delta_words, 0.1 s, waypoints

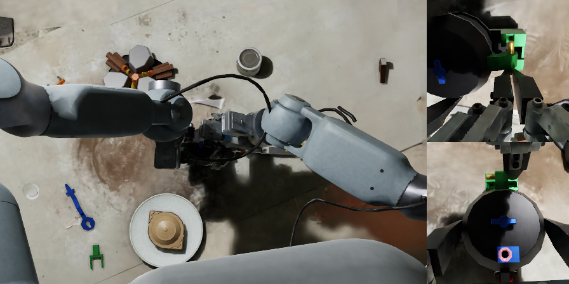R -30 1141 231, -57 82 2, 3 0 100, 82. L -86 1139 245, 1 100 7, -100 1 3, 5. Camera 1204, 0 98 20, 100 0 0

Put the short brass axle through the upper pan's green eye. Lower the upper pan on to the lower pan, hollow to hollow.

R left 1 away 1 tipaway 0 close 41 L up 1 tipaway 0 open 11
